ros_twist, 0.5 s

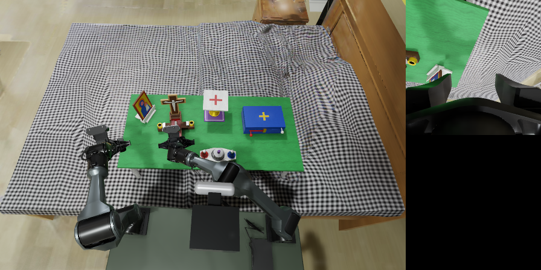R 385 155 308, 63 8 -77, -15 99 -2, 27. L 263 399 461, 50 19 -85, -34 94 1, 65. Camera -138 21 1347, 47 1 -88, 5 -100 2

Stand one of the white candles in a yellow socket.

right_twist: {linear: {x: 0.006, y: 0.002, z: -0.012}, angular: {x: 0.00, y: 0.00, z: 0.00}}
right_gripper: {position: 0.026}
left_twist: {linear: {x: 0.000, y: 0.000, z: 0.000}, angular: {x: 0.00, y: 0.00, z: 0.00}}
left_gripper: {position: 0.066}
